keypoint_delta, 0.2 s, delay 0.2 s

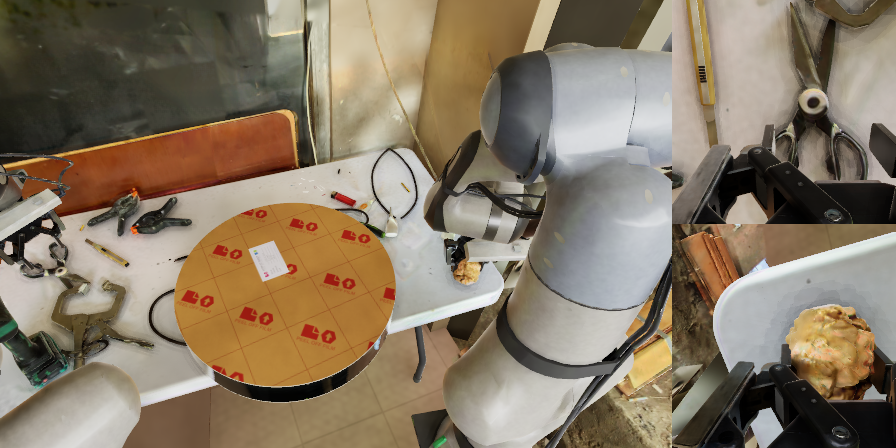R 319 831 631, 0 100 0, -100 0 -6, 59. L -686 805 642, 12 99 -8, -56 0 -83, 74. Camera 865, 0 73 68, 100 0 0

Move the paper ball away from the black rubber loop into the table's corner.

R497500497459500498540500502 L501500500497500497502500504
